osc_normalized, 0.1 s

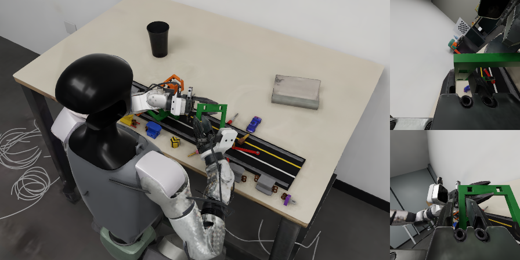R 266 -50 160, 54 75 37, 81 -36 -46, 22. L 329 -58 158, 39 -92 1, -56 -24 -79, 22. Camera -354 -464 923, 56 39 -73, 57 -82 0

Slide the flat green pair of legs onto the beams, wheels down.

[-0.003, -0.012, 0.006, 0.000, 0.000, 0.000, 0.48, 0.008, 0.005, -0.011, 0.008, 0.003, 0.013, 1.00]
